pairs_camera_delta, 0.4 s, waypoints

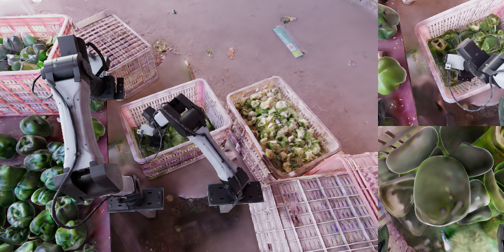R -169 74 1121, -23 45 86, 11 -87 48, 95. L -268 -108 692, -1 4 100, 100 -4 1, 98. Camera 1202, -2 -51 -86

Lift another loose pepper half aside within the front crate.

R: position x=-19 y=+36 z=+71 rotation rx=+0.0 ry=+0.2 rz=-0.1 grip=+1 | L: position x=+0 y=+0 z=+0
